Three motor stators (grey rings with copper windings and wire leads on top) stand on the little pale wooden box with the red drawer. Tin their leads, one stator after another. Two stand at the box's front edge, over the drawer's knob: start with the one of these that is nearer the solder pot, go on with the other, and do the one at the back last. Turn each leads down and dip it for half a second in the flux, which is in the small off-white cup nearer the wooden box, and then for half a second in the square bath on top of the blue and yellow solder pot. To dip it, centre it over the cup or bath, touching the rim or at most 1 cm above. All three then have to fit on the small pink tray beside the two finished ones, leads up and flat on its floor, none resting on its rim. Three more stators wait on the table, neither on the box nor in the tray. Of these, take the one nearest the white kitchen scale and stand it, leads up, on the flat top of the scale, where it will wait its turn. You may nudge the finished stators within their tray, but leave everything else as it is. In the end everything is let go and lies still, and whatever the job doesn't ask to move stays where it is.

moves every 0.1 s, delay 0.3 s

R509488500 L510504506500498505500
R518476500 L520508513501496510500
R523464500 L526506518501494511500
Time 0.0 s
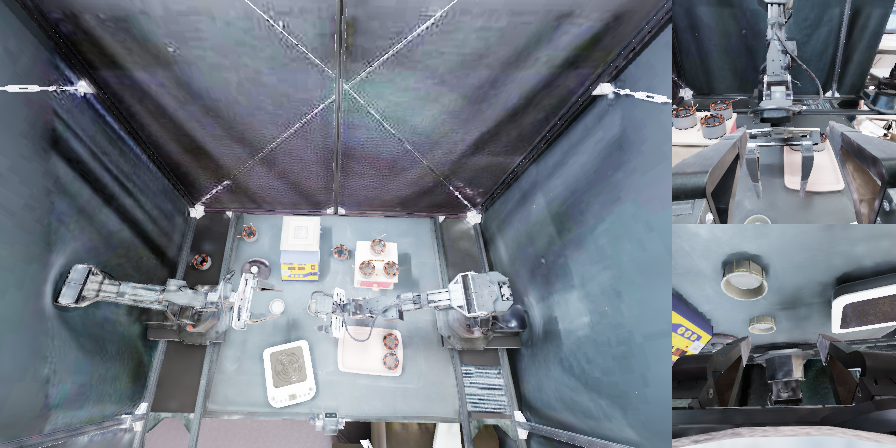C564 R487765292427568498496492400065 L465717295600494496496491401066

R523459500498503503500 L528505520501493511500
R524460500495506504500 L529505519501494511500
R524460499494506504500 L529505520501494511500
R517470498495504503500 L521501516501495507500
R518472498493505503500 L521501515501496507500
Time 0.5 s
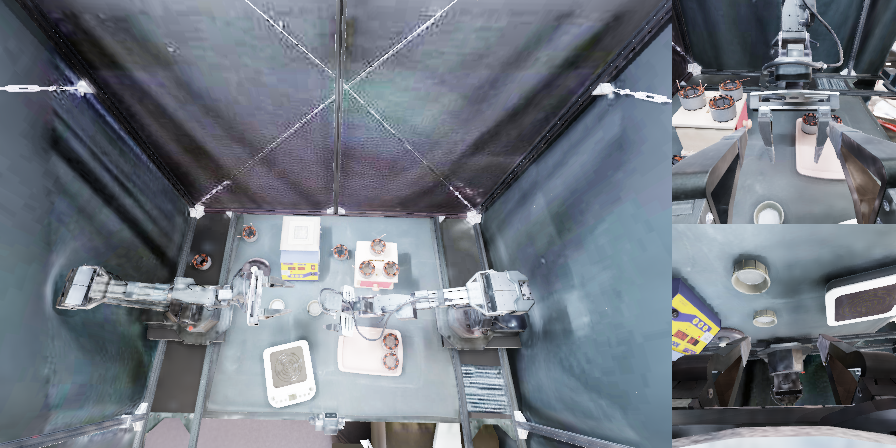C564 R495756293427568498494491401065 L474722299599510502503492400066

R521469498491507504500 L525501517500496509500
R524463499489509505500 L528502521500495510500
R517472499492507504500 L521499516500496506500
R518474500492506504500 L521499516500496507500
R521471500491507504500 L524500519500496508500
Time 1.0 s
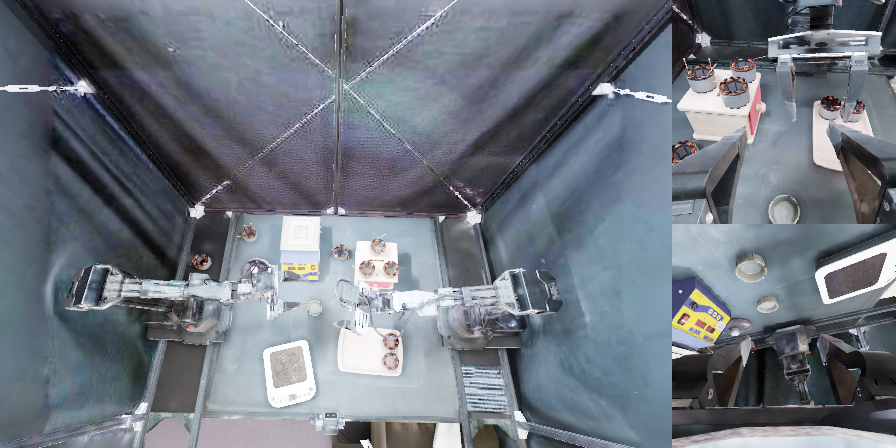C564 R504743292424565498486481403065 L484726305596527508510493401066

R524466500489509505500 L527502521500496510500
R517475500492506503500 L520498516500497506500
R517475501493506503500 L521497516500497506500
R521473501491507503500 L525498519500497508500
R524468501489508504500 L528500522500496509500
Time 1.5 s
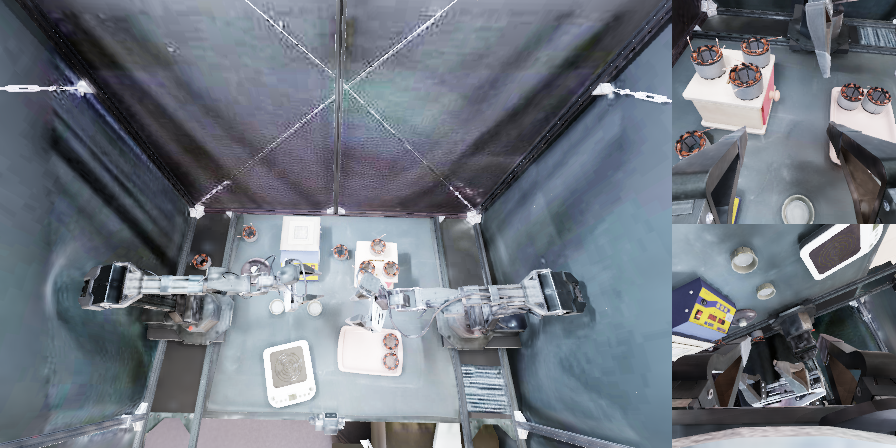C564 R514729292419559498477465409065 L494731312590543512516495401066

R517477501492506503500 L520497516500497506500
R518478502492507503500 L521496516500497506500
R521474503490508503500 L525497518500498507500
R524470503489508504500 L527500522499497509500
R516476503492506503500 L519496518499497506500
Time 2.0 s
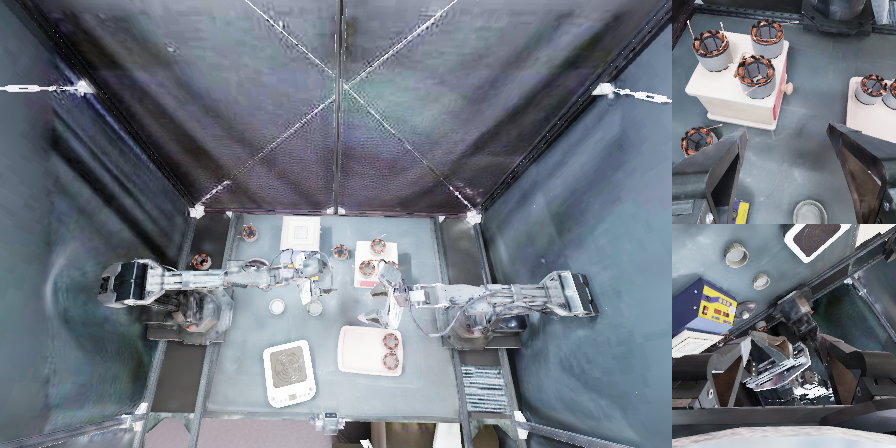C564 R522718292417555499470453417065 L503734317583554514519497402066

R516475503492506503500 L520498517499497506500
R518470503490507504500 L523500517499498507500
R519464503490508505500 L525500518499498507500
R514471503492506504500 L519497516500498505500
R511476503494505503500 L514498513500499504500
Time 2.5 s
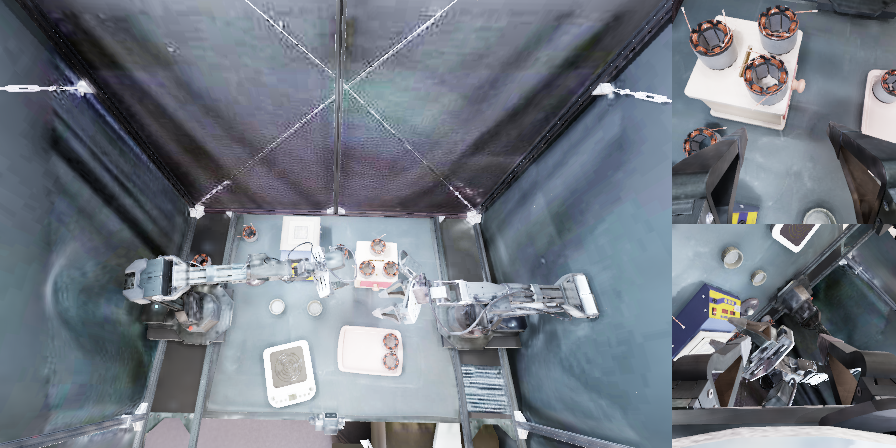C564 R532709292415552499464441428065 L512739323573567515522498403066

R509478502494504503500 L512498510500499503500
R508480502494504503500 L510497510500499503500
R506483502495504503500 L509495509500499502500
R504485503496503502500 L507494508
R503487502497502502500 L507491509501499500500
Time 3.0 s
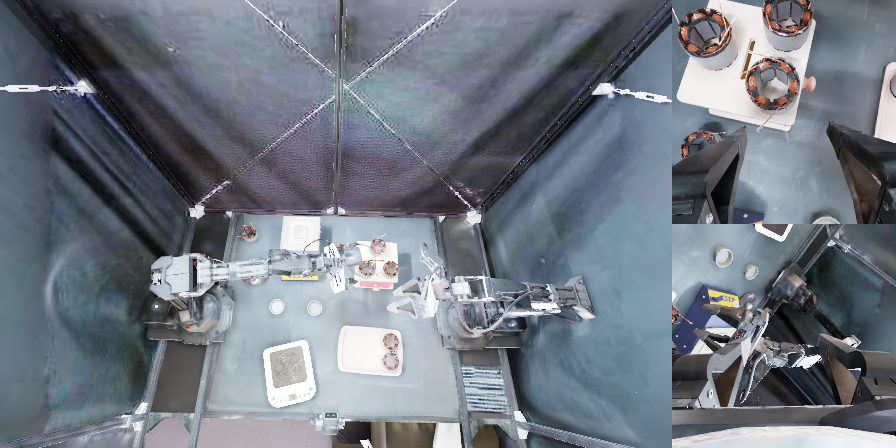C564 R539699293412548500462431439065 L519746326564576514523499403066

R502488502497502501500 L507490508
R502488502498502501500 L506490508501499499500
R501489502498503501500 L506490508501499499500
R501489502498503502500 L505489507
R499491501 L505487507
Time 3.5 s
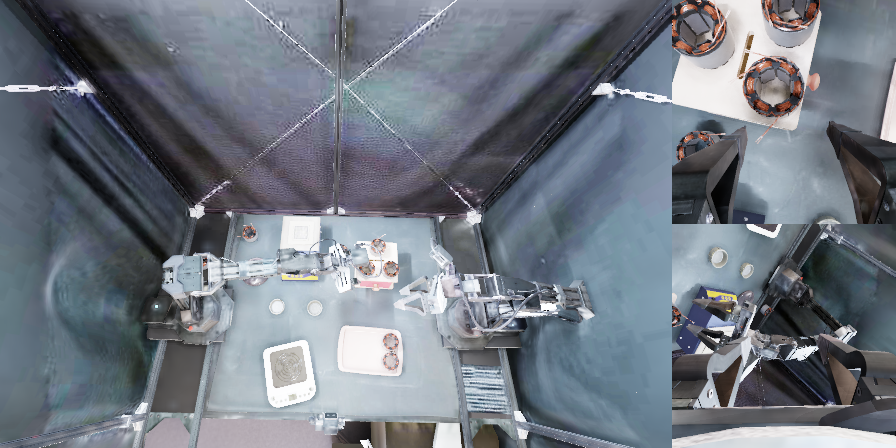C564 R542694293411546501462427444065 L521749327559580513523499403066

R497493500 L504485507
R496494499 L503484507
R496495499 L503483506501499497500
R496495500 L503484506500499497500
R496495499 L503483506501499497500
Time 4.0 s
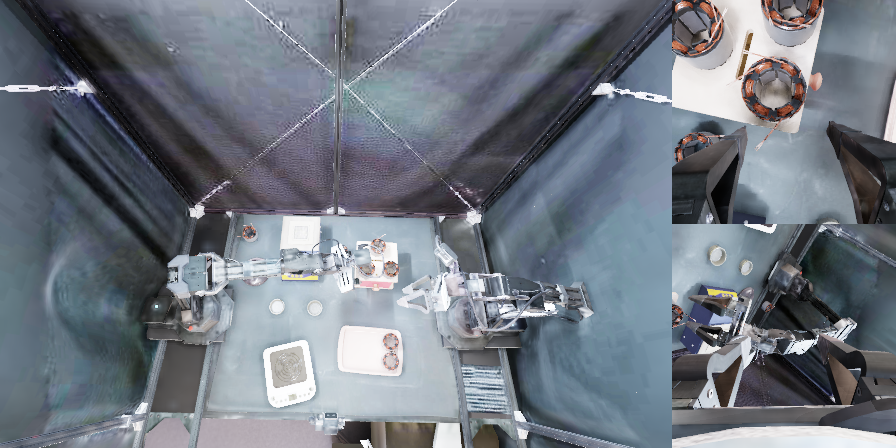C564 R544692294411545503461425447065 L522751327557581513523500403066

R496498499 L501486506
R497499499 L500490503
L500491501
L500492500
L501493500
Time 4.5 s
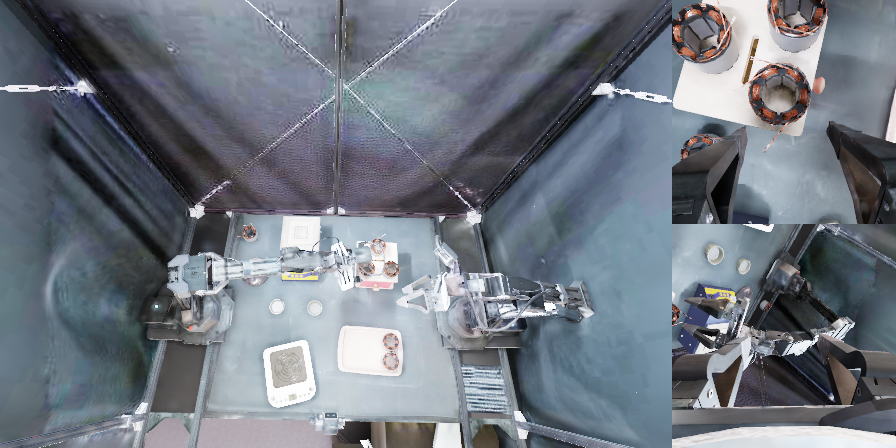C564 R543691294410544502461425447065 L522749329558580514524500403066

L500497500
hold
hold
hold
hold
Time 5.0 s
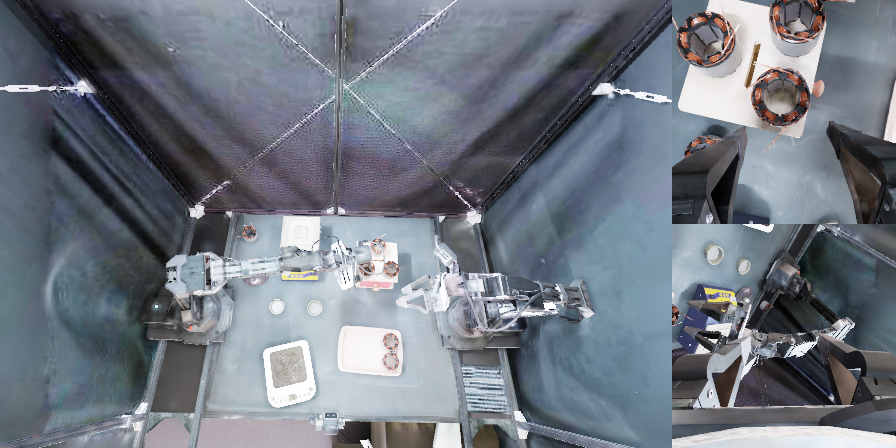C564 R543691294410544502461425447065 L523747329559579514524500403066

hold
L508508503
L515516506
L520529507
L521536507
L517531505
L513526503
L507519502
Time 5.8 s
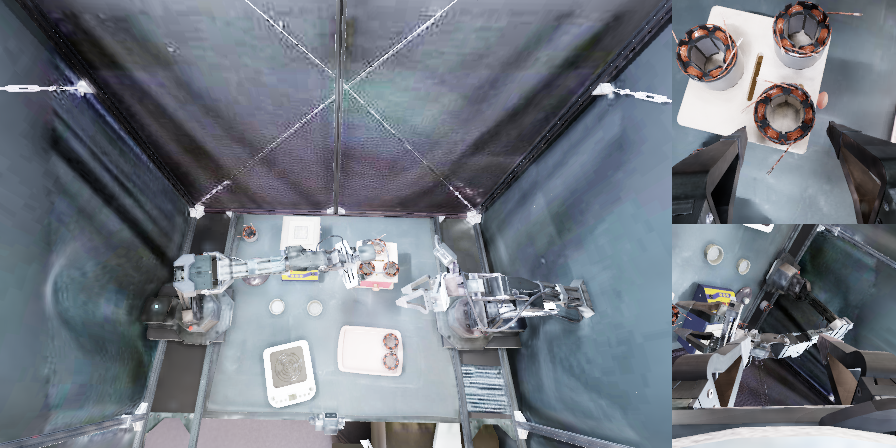C564 R543691294410544502461425447065 L527750331560579515524500403066

L504513500
L501511500
L501510500
L501511500
L501510500
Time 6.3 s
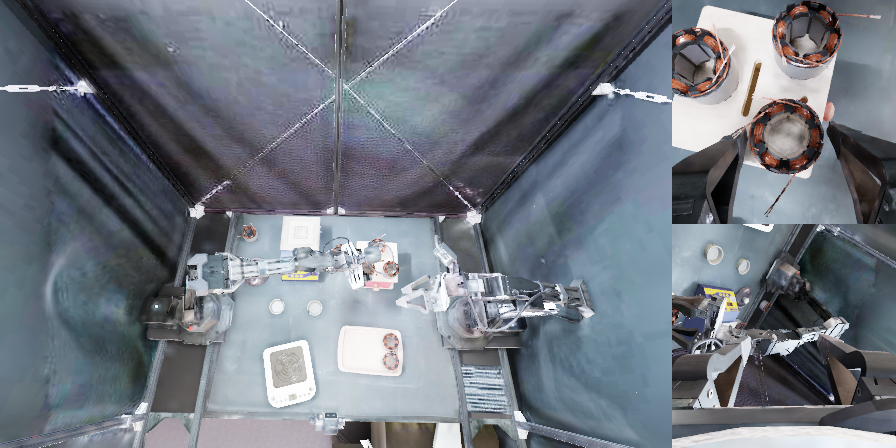C564 R543691294410544502461425447065 L531755332560579515524500403066

L500507500500501501478
L500504500500500501478
L500502500500500500488
L499503500500500501488
L500503500500500500488
L499487500
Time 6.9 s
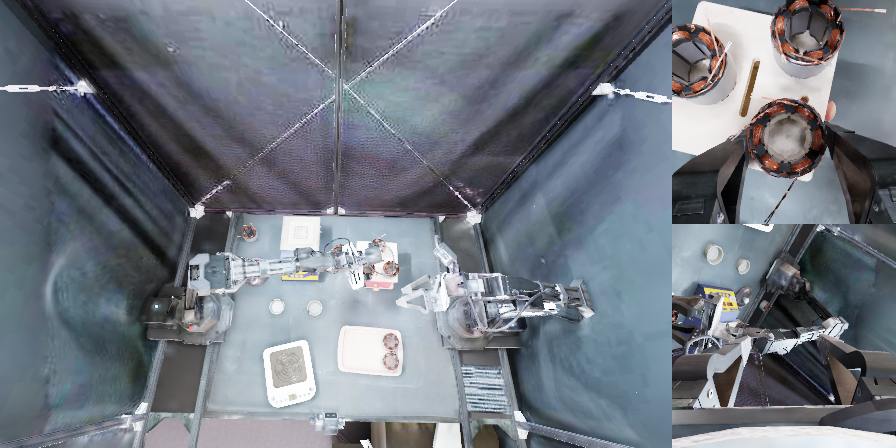C564 R543691294410544502461425447065 L532757332560579515524500403057

L499472500
L500468500
L502462501504505498490
L502455501509510496490
L501451499513514495490
L500449498515516494490
L499449493515518494490
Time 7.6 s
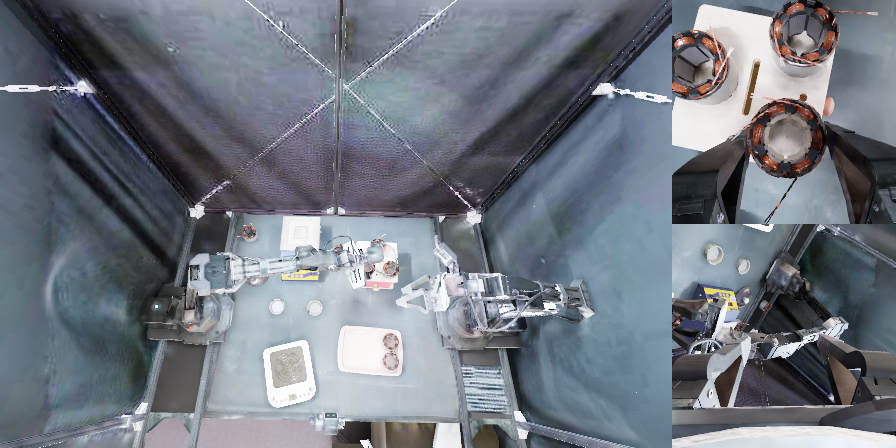C564 R543691294410544502461425447065 L531754332556581514520503402057

L497451490515518494490
L494456486515518494490
L491462482514518495490
L489465479514518495490
L487467478514518495490
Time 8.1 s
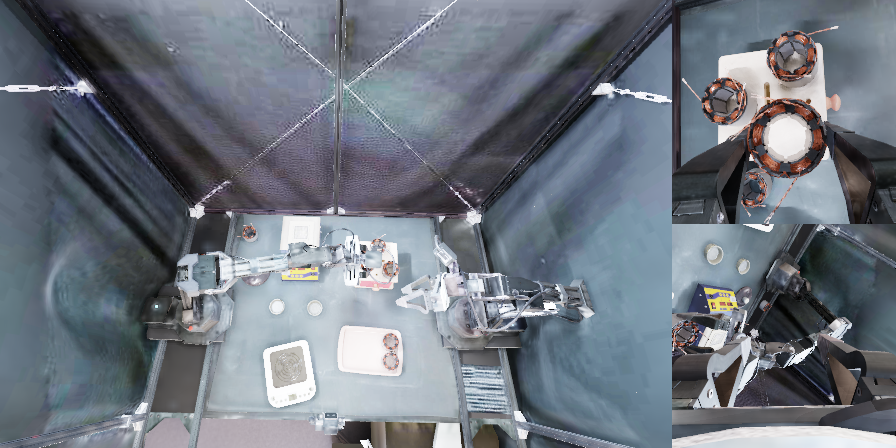C564 R543691294410544502461425447065 L530739331563576516492527404057

L486470476514518495490
L485473476515518495490
L485474475515517495490
L485476475514517495490
L485477475515517495490
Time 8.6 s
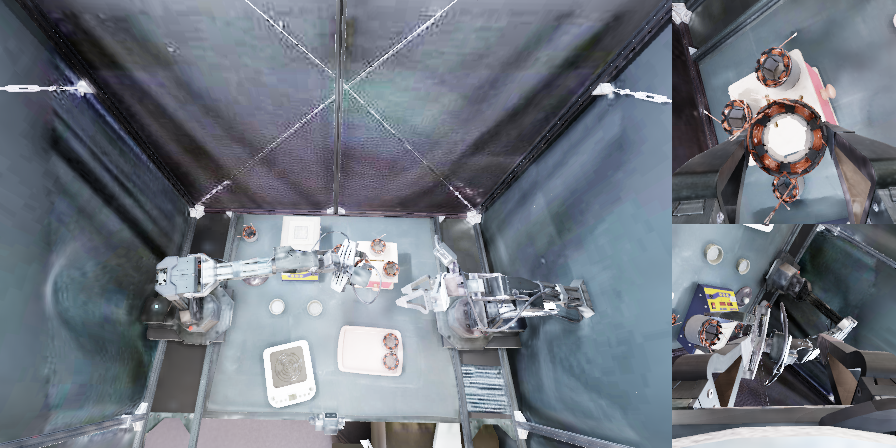C564 R543691294410544502461425447065 L525732325569571514470546416057

L484479475514517495490
R487508501493503500500 L485479476514516495490
R474514501486506500500 L485480477513516495490
R476515502488506499500 L489483483509511496490
R474520503487507499500 L489484482509511496490
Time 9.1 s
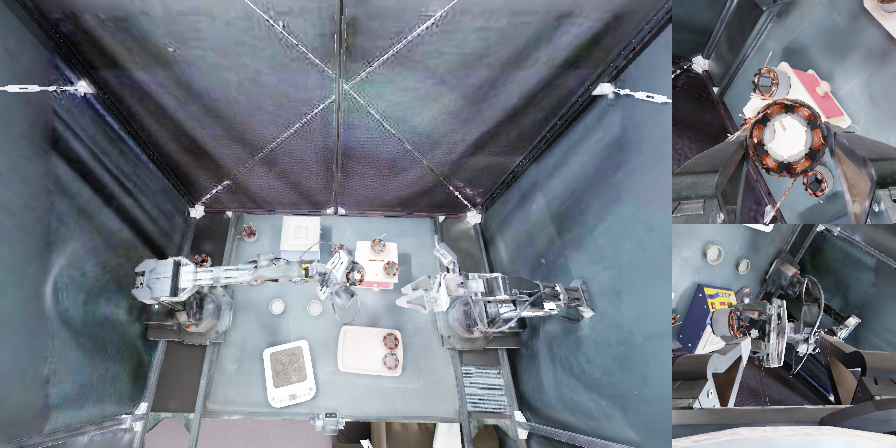C564 R542691293410544502461424448065 L519726317575566511452565441057

R470522504484509499500 L487484480512513496490
R469522504482510499500 L485482477514515495490
R471521504482510500500 L484482475515516495490
R476519504482510500500 L484484477515516495490
R479517504482510500500 L485485479515516495490
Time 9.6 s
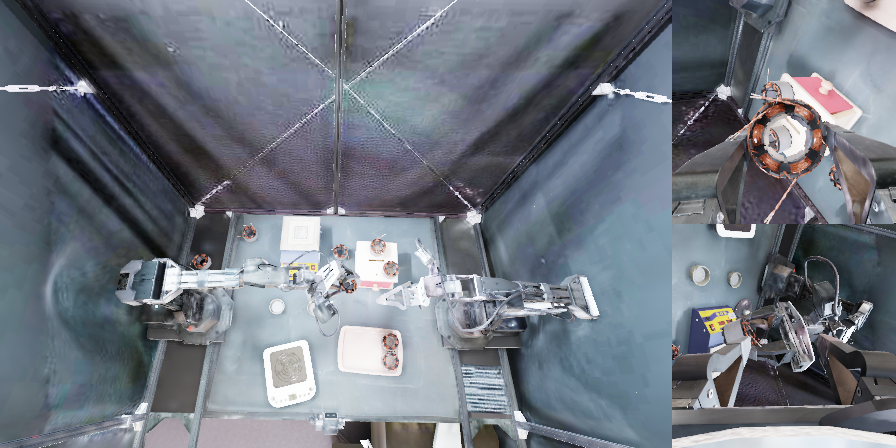C564 R528697293410544501457413475065 L514721309579561507444577469057

R483515503481510500500 L487486482515515494490
R486513504481510500500 L489487483515514494490
R493509504488507499500 L492491487508509496490
R494509504488507499500 L493492488509508496490
R494507504486508500500 L493492489511510495490
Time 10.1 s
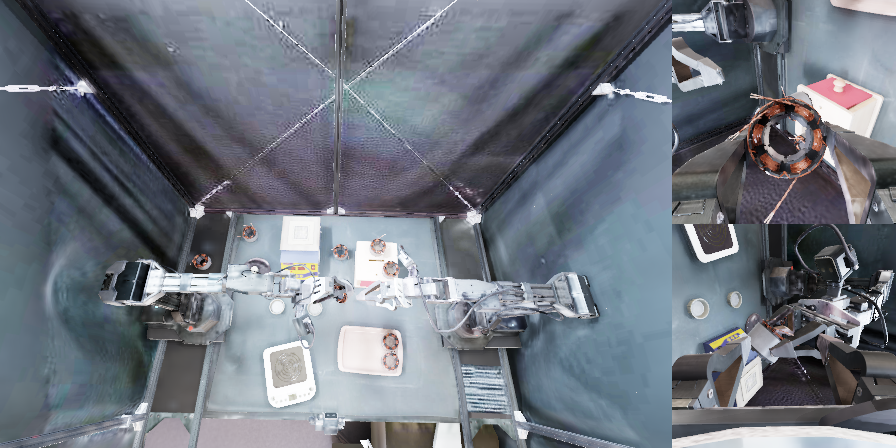C564 R519702293410544502457410505065 L509717302583555503445583501057

R495505504490506500500 L494493491509508496490
R496504503489506501500 L495494490509508496490
R496504503485508501500 L495493491512509495490
R497503504488507500500 L495494491510507496490
R497505503487507500500 L496495492511508496490
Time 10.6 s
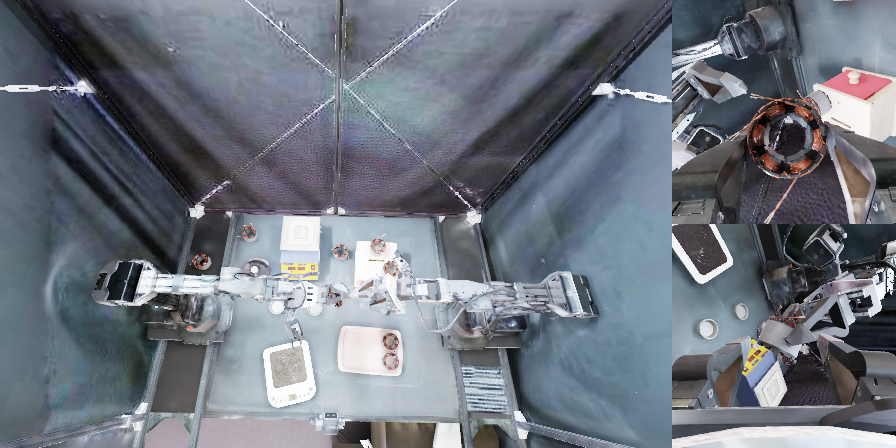C564 R515705294410544502458414529065 L507714299586551501451583525057

R497504503485509501500 L496494491514510495490
R497503503482510501500 L495495491516511495490
R498504503482510500500 L495494491516511494490
R500504503489506500500 L496496493510507496490
R501502502496502500500 L498497495503503497490
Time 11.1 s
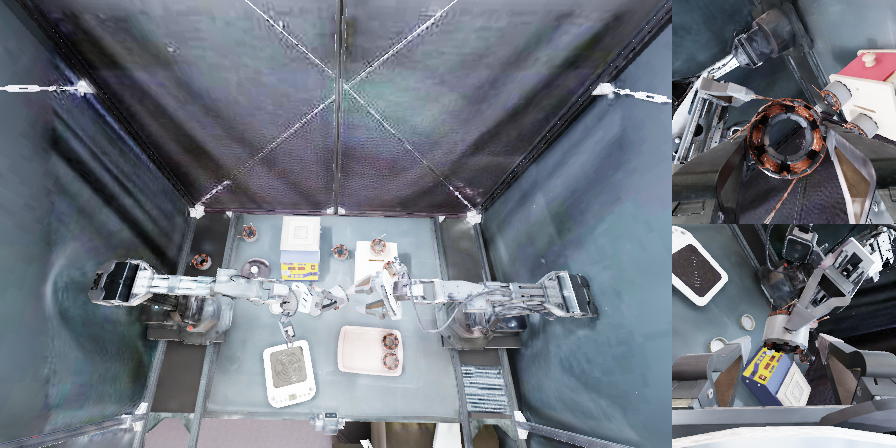C564 R513705294410544503464423552065 L505713297589546499460578548057

R502502502 L498498495
R502502502 L498498496
R502502502 L498497496
R502502502 L499497496
R502502503 L499499497
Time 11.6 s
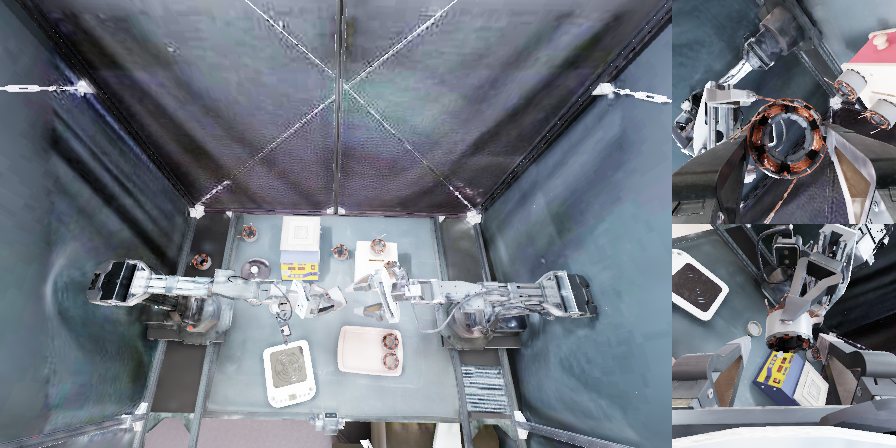C564 R512706294410544502467430563065 L505712296590543498467572560057

R502501502 L499500498
R502501501
hold
hold
hold
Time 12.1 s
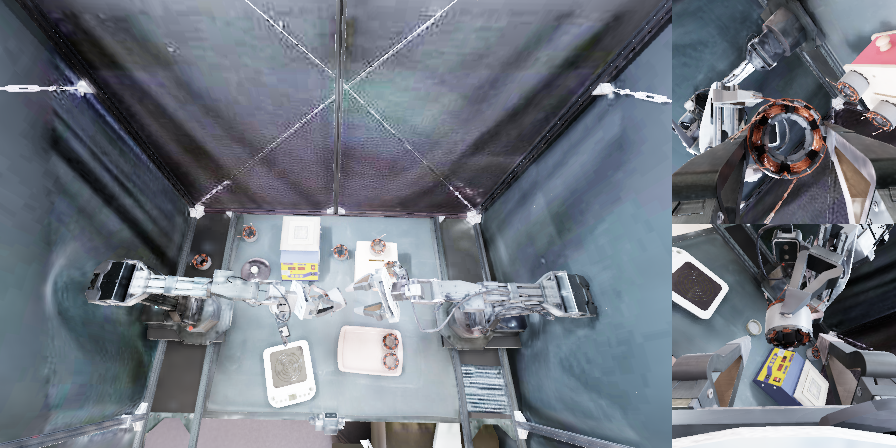C564 R513707295411545503467430563065 L504712295591542497468573560057

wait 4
R490501502500501501500
R480505503
R473508503
R470509502
R475505501
R480503499
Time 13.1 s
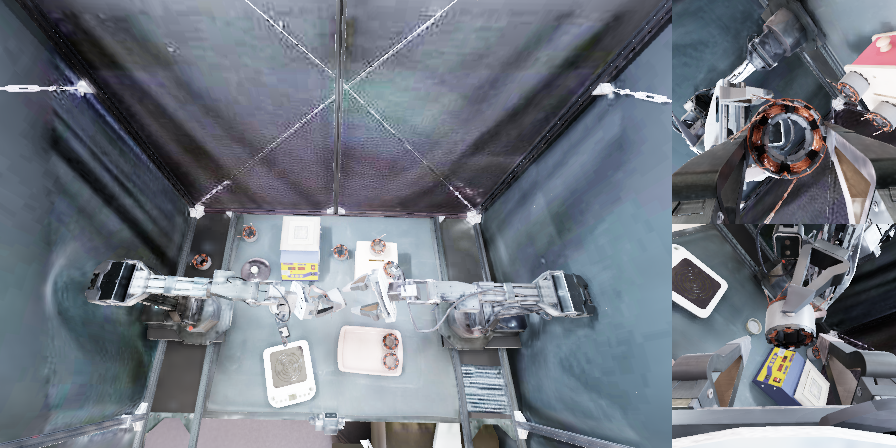C564 R509709295411545504467430563065 L504712295591542497468573560057

R488500499
R493495499
R496494498
R496494498 L501498501
R497494498
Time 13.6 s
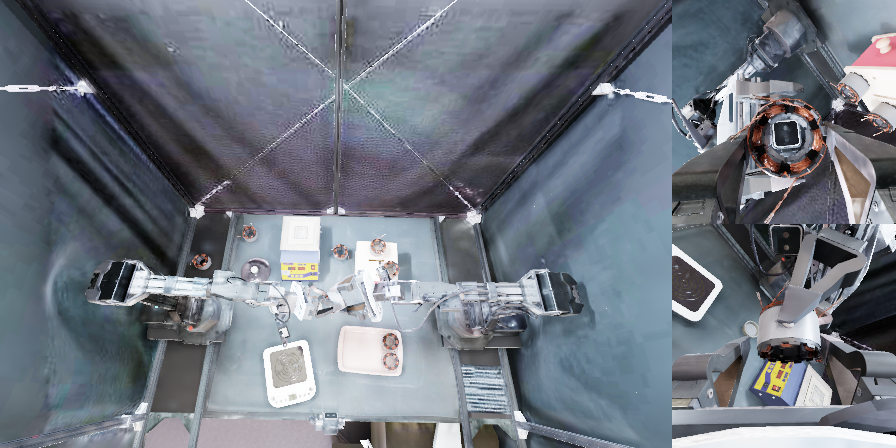C564 R502713296411545504467430563065 L504712295591542497468573560057

R497494498
R498496498499500501479
R499497499499500501479
R499498499499500500488
R499498500499500500488
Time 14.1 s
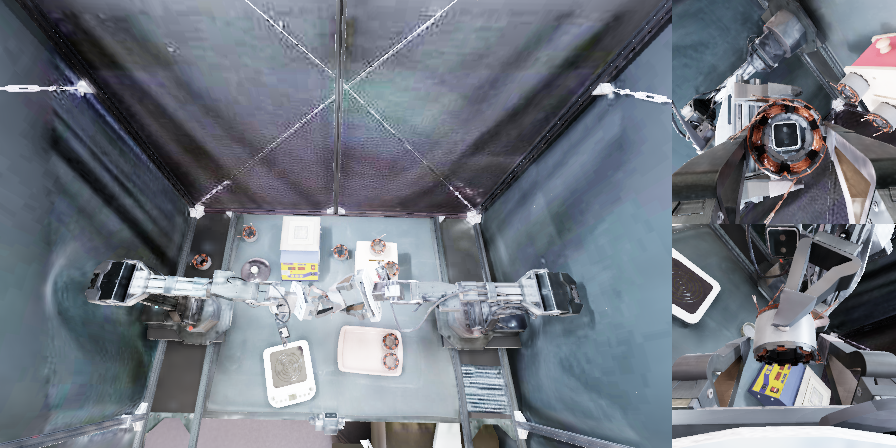C564 R501712296411545504468430564057 L504712295591542497468573560057

R499499500500500500488
L501501500500500501514
L500500500500500500509
L500500501500500500506
L500503501
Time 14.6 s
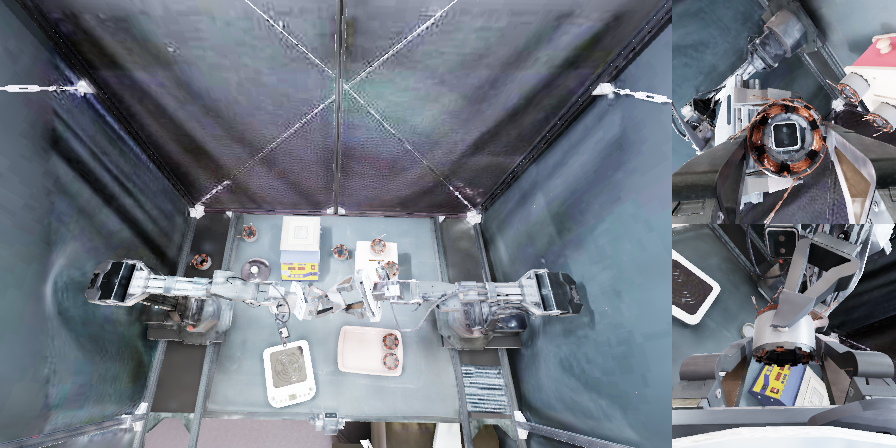C564 R501712296411545504468430564057 L504712295591542497468573560057

L500503500
L499503500
R508503499502499500490 L486497500
R517506499504498500490 L473489500
R519509499505497499490 L471489500
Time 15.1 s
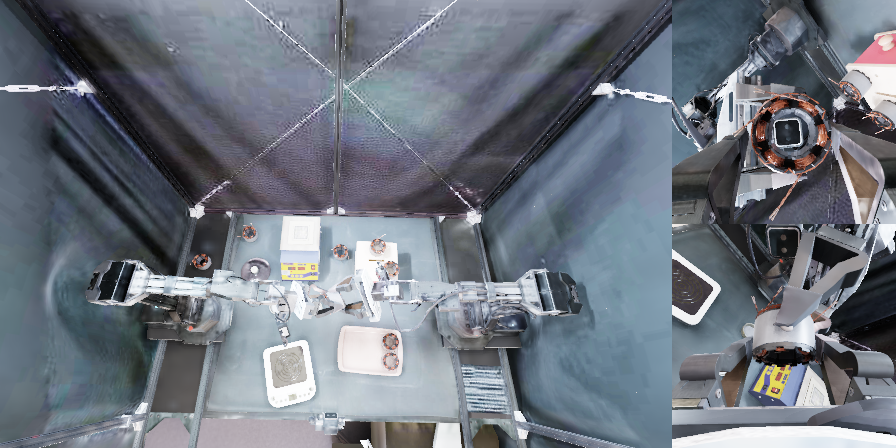C564 R501712296411545504468430564057 L505711295591541497468574560064

R515516501511495497490 L470492501
R510522503516493496490 L469495503500499501500
R503527505519491495490 L467495505
R497528506519490495490 L468496507500498501500
R493531507519490493490 L470498508500497501500
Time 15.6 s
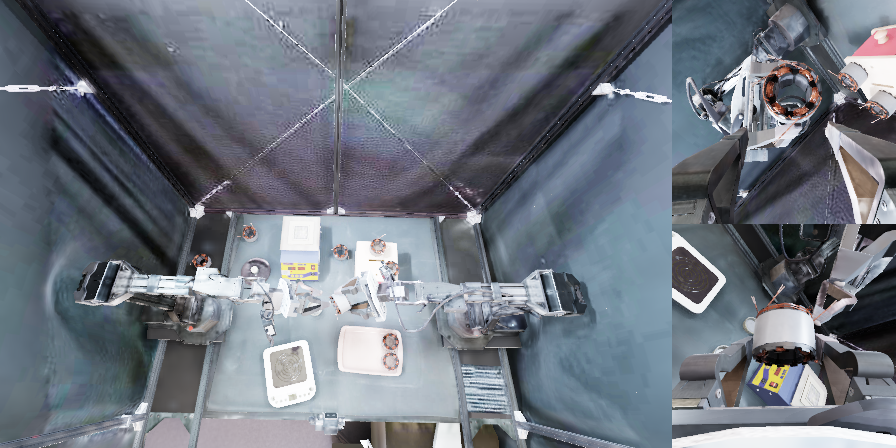C564 R505715296411546504464425555057 L495705296592540497469574560064

R490531508518491493490 L472500508
R488528510518491494490 L475502508500498501500
R486525510519491495490 L478503509500497501500
R484521510519490496490 L482505508
R484519509519489496490 L484505506500498501500
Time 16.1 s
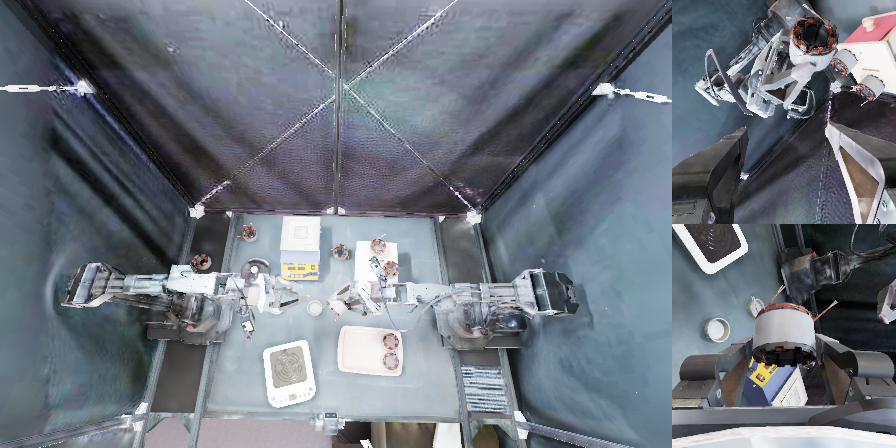C564 R502727297415552503450416523057 L482699298593538500470574559064

R484518510518489495490 L487507506
R484518510518489495490 L488507505500498501500
R484519510518489495490 L491509504
R485519510517489495490 L492509503
R486520509517488495490 L494509503499499502500
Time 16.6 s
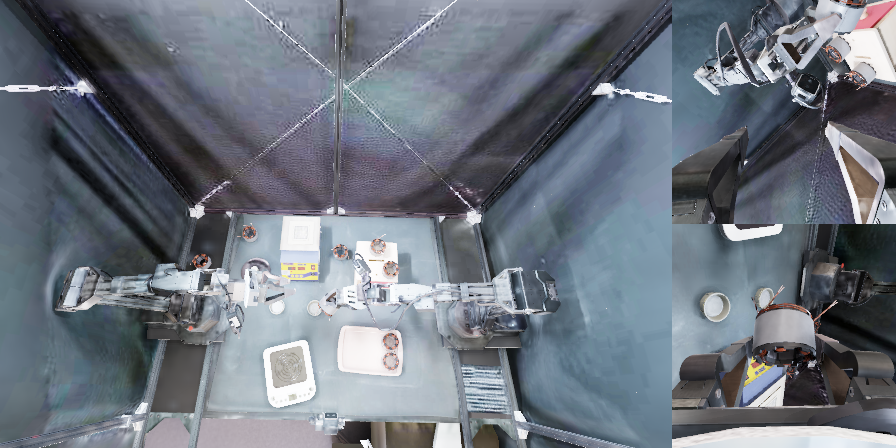C564 R495738299419558504442420485057 L473696302594535503470575559064

R486520510517488496490 L495510503500499501500
R487520509517488496490 L496511503
R487519508517488496490 L497509502
R489521508517487495490 L499510502
R490520508517486496490 L500511501
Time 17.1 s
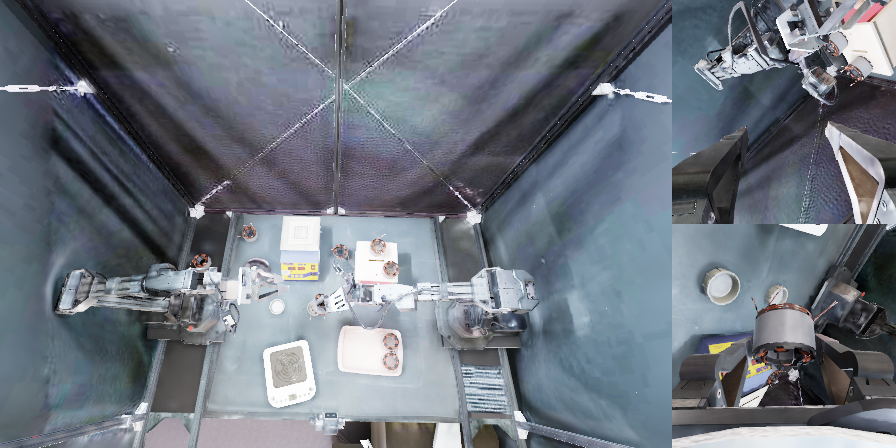C564 R489748300423563504442432455057 L470695303594533504471576558064

R492521507516486496490 L501512500
R493521507515487496490 L501512500
R494521508515487496490 L501512500
R495521507515486496490 L502512499
R497519506515486496490 L502510500
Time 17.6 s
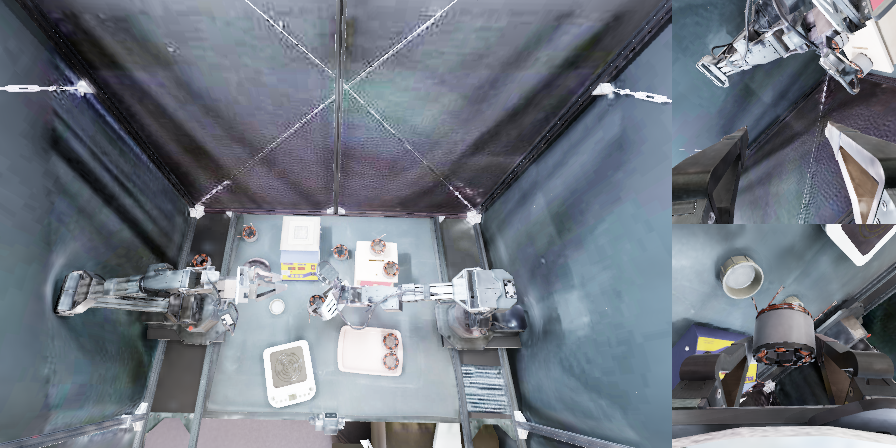C564 R484760302428569504453455424057 L469695304594532505471576558064

R498517506514486496490 L501506500
R499514505514486497490 L501503500
R499513504514486496490
R499505504509491498490
R500504503509490498490
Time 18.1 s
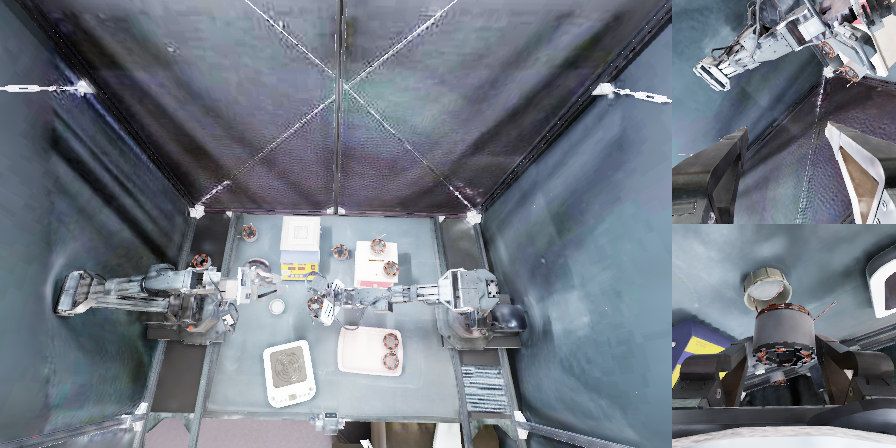C564 R483771302432573503470476408057 L469697303594534505469575558064

R500504502510488497490
R500501502507492498490
R501501502505495499490
R501502502504495499490
R500500502503497500490
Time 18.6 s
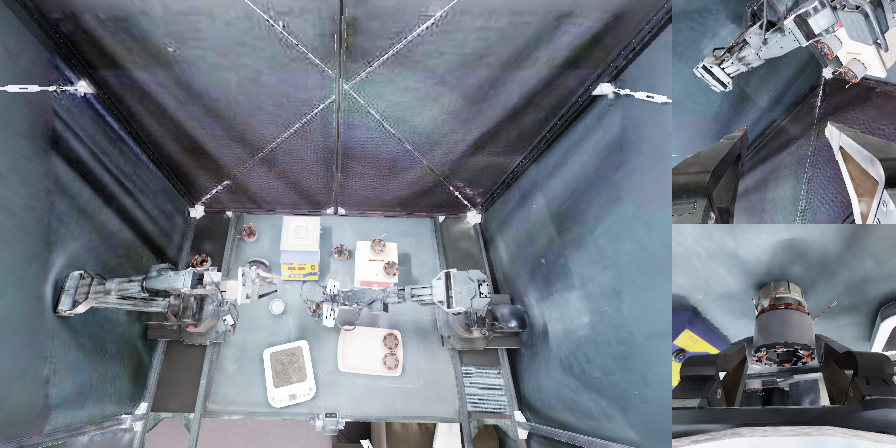C564 R483776303436576503488494401057 L470698303594535505469575558064

R500500502
R499499501
R500500503
R501501502
R501500502
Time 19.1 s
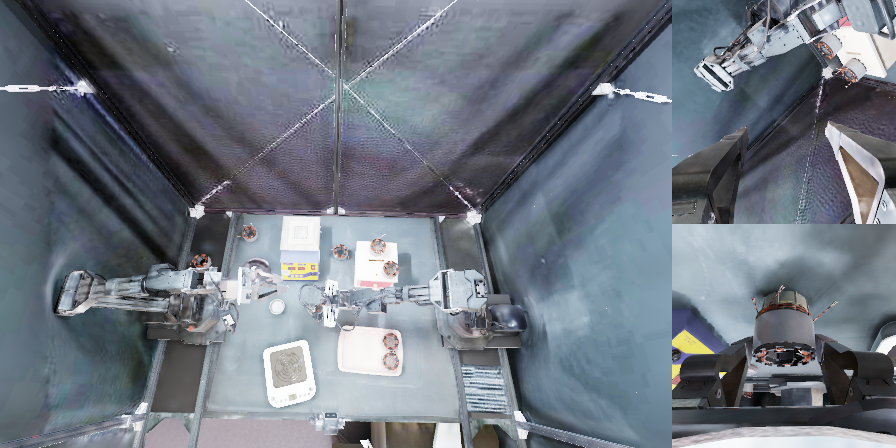C564 R483778303437577503494500400057 L470698304594535505469575558064

R502500502
R503500502
R503500501
R503501501
R503500502
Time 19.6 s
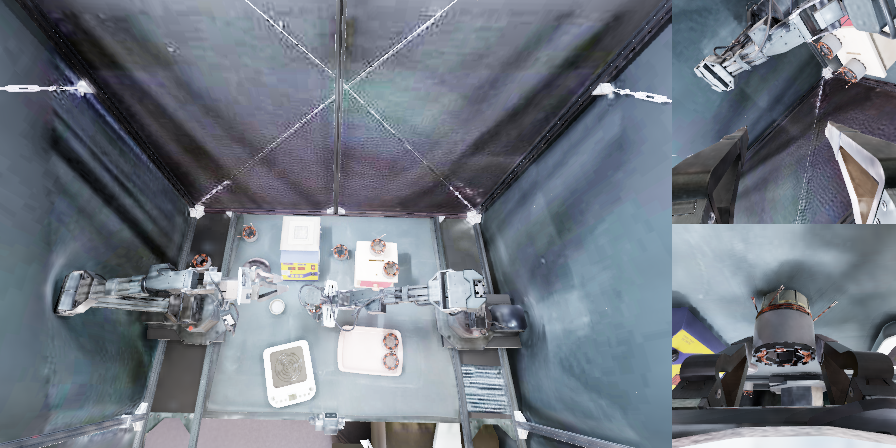C564 R483778303436577503494499400057 L470698304594535505469575558064

R502499501
R502500502
R502500501
R503501501
R502501501
hold
R502500501
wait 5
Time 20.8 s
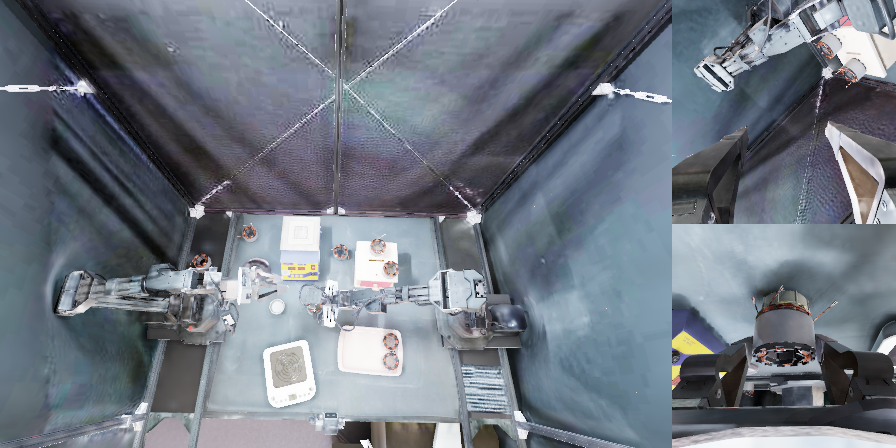C564 R483778303436577503494499400057 L470698304594535505469575558064

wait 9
R500478501
R500456502
R495438514500503501490
R486426524501505504490
R483429537501507505490
R482432544501508505490
R481438551501509505490
R481443552501509505490
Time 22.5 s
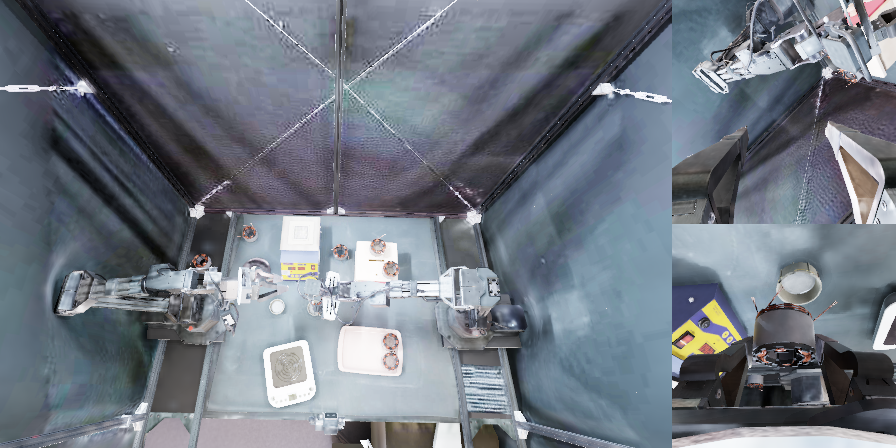C564 R484762311440580507488499401057 L470698304594535505469575558064

R482457548501508505490
R483475543501507503490
R483485540501507502490
R486488528501504503490
R486489527500504503490
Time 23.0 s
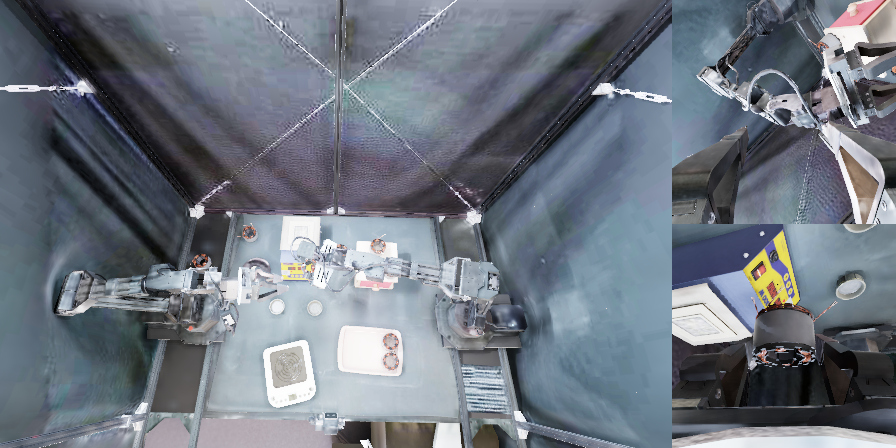C564 R479745331440578515474499403057 L470698304594535505469575558064

R484489532501505503490
R484490538501506503490
R487489530501504503490
R487490531501504504490
R485490534501504504490
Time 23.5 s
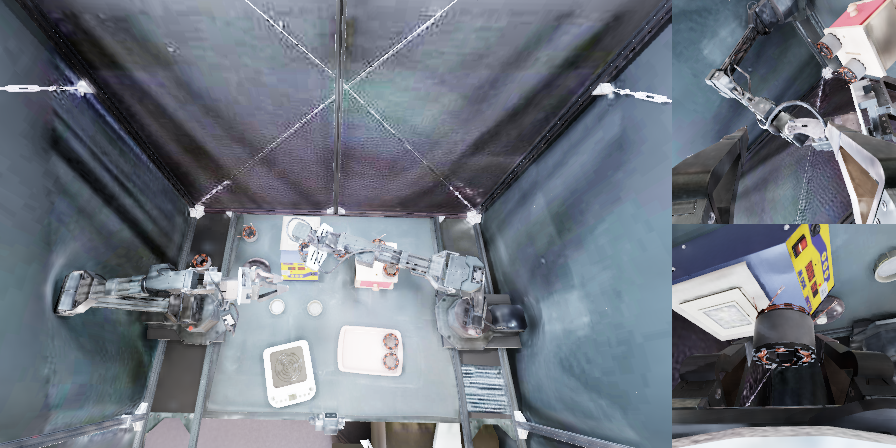C564 R476744346442579520466499406057 L470698304594535505469575558064

R483489538502505503490
R487489530502504503490
R489498523502503503490
R489504517501502504490
R488508514501501504490
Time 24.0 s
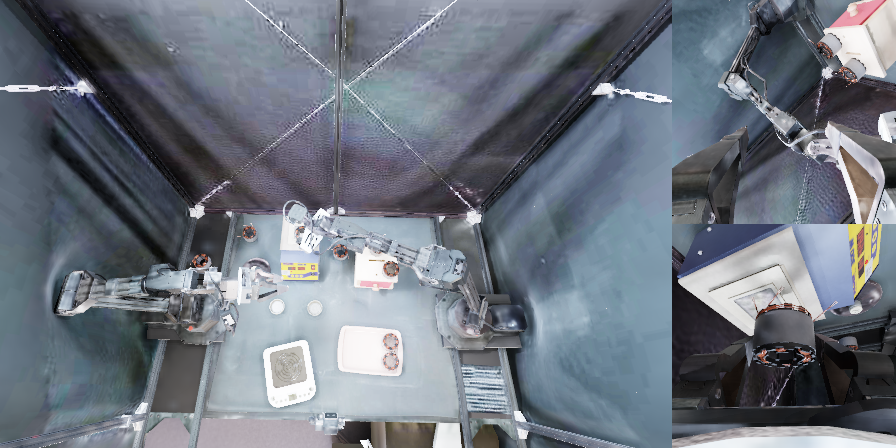C564 R472745361444579525459499409057 L470698304594535505469575558064

R490504513502501504490
R490500511502501504490
R491498506502500504490
R491497504502500504490
R492496502502500504490
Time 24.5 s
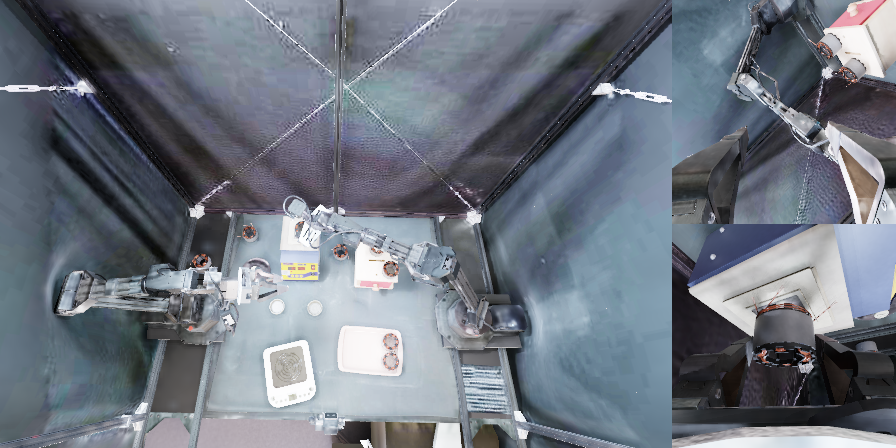C564 R471753368445579527455499411057 L470698304594535505469575558064

R493500500501499503490
R495502499
R495502500
R495500500
R497500501
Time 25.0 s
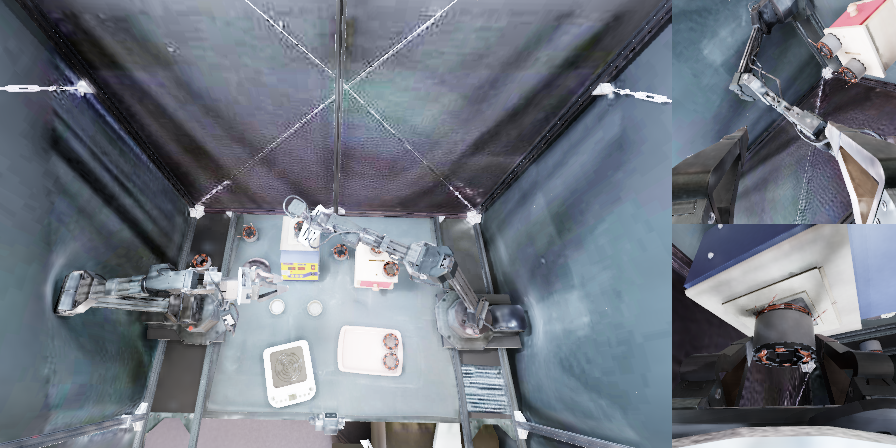C564 R470755369444578527455499411057 L470698304594535505469575558064

R497501499
R497500499
R498499500
R497500499
R498500499
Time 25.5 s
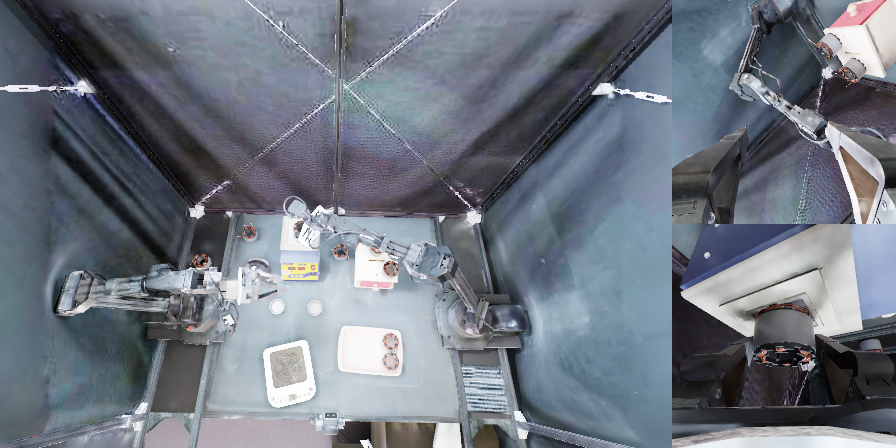C564 R469755370443577528455499411057 L470698304594535505469575558064

R498500499
R498501499
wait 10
R500485500
R500470499500501500490
R499458499
R501448497498506506490
R503446492495510510490
R504446492495510511490
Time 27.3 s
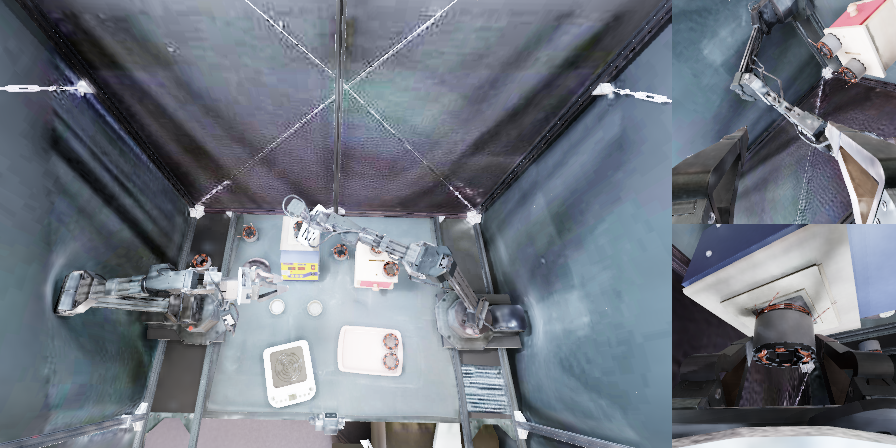C564 R469751369444579527455498411057 L470698304594535505469575558064

R508443483495510512490
R513448475493511512490
R513455474495509511490
R514460470495508512490
R518465467493508512490
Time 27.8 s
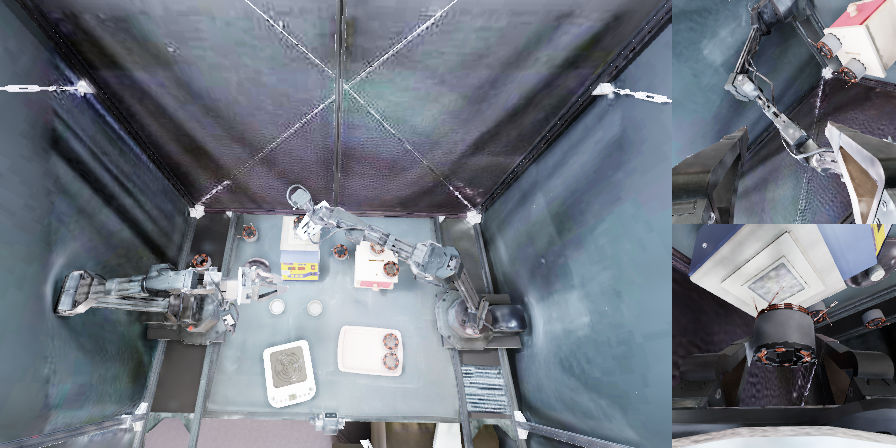C564 R471740367442577528442485420057 L470698304594535505469575558064

R517470469493507511490
R519471470493508511490
R520472466491508512490
R517474469493507511490
R517474468492506511490
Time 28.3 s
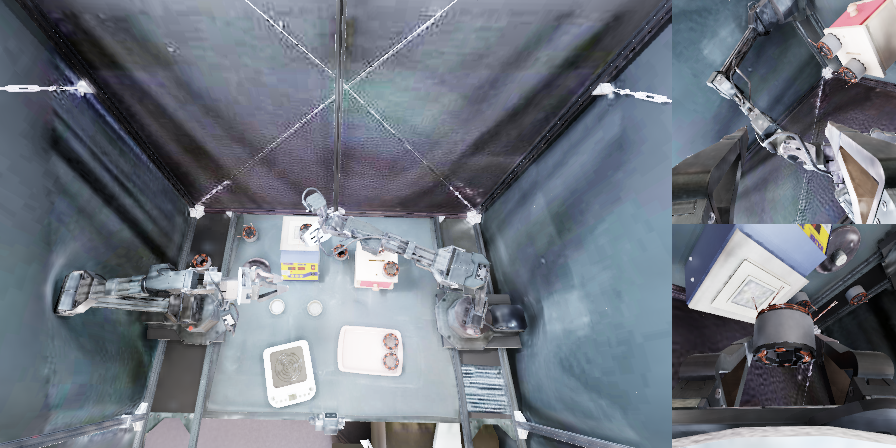C564 R478731355436572527434467432057 L470698304594535505469575558064

R519476466491507511490
R518478471492506510490
R518478468491506510490
R520479466490506510490
R518481470491505509490
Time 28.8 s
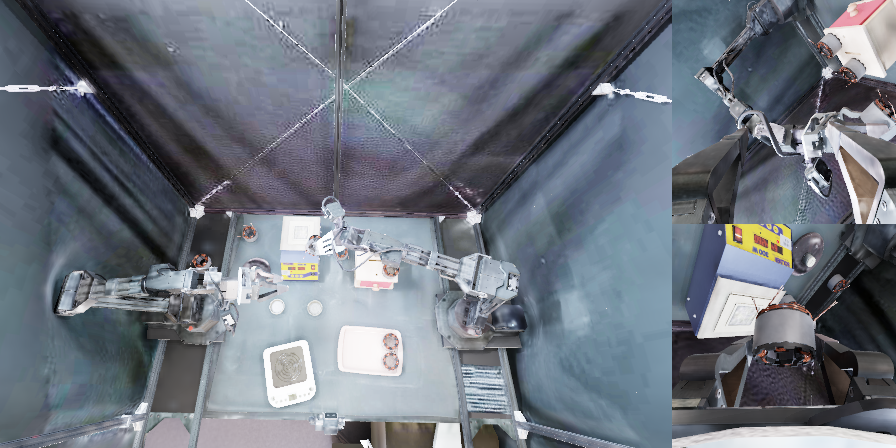C564 R485725342430567525432448449057 L470698304594535505469575558064

R518480469491505510490
R520482467489506510490
R518484471490504509490
R517483470489504509490 L509503500
R518484469486506510490 L519507500
